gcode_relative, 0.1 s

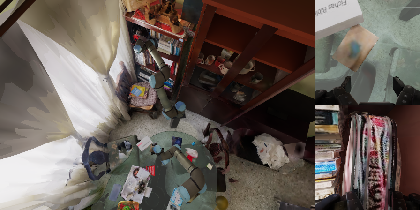R 174 -1190 659, -59 -78 22, 7 22 97, 46. L 337 9 62, 0 1 -100, -99 -15 0, 74. Camera 366 152 2058, -6 -32 -94, -98 19 0

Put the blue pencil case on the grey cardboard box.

T1 G91 G1 X-3.2 Y-4.1 Z2.3 A1.2 B-0.8 C0.0 S7.1
T2 G91 G1 X-5.4 Y2.7 Z-0.1 A-0.3 B0.0 C-1.4 S67.5
